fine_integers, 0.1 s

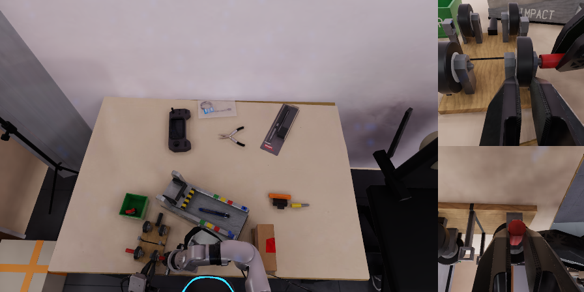R 183 180 45, 11 59 -80, -99 14 -3, 12. L 165 224 36, 94 -23 -27, -24 -97 -1, 12. Camera 67 -24 1099, 48 3 -88, 5 -100 -1
18329,18020,4485,-17109,19439,5288,1218,16467,22373,3609,23784,-2957,18089,1166

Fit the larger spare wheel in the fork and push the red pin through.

18307,19221,4880,-17127,19274,5504,0,16466,22367,3610,23765,-2967,18112,0
